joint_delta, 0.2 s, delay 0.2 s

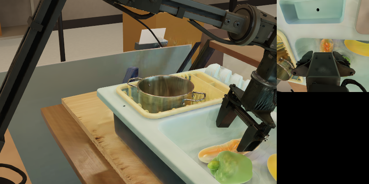R joints -5 29 -11 12 86 -7, 366 3 38, -23 23 -94, -3 -97 -23, 51. Camera 15 -396 329, 39 83 -40, 90 -43 0

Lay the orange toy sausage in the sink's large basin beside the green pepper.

R502461385491631532501
